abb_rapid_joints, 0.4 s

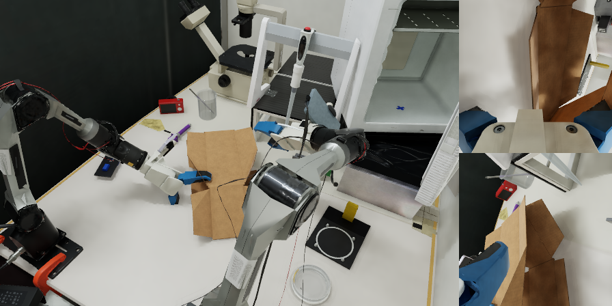R joints -16 111 -89 64 67 98, 479 -148 194, 39 80 -45, 28 -57 -77, 50. L joints -15 110 -41 81 -39 4, 318 -15 20, 29 -77 -56, 32 -48 82, 2. Camera -208 -416 820, 63 35 -69, 48 -88 -1
T_ROB_R: MoveAbsJ [-15.6,111.2,-88.7,64.2,67.3,97.6], vmax, fine, tool0;
T_ROB_R: g_MoveTo 50.3;
T_ROB_L: MoveAbsJ [-15.4,109.6,-41.3,81.0,-39.2,3.6], vmax, fine, tool0;
T_ROB_L: g_MoveTo 2.4;

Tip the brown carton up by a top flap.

T_ROB_R: g_MoveTo 49.5;
T_ROB_L: MoveAbsJ [-15.5,110.0,-41.3,81.2,-40.0,3.3], vmax, fine, tool0;
T_ROB_L: g_MoveTo 0.0;
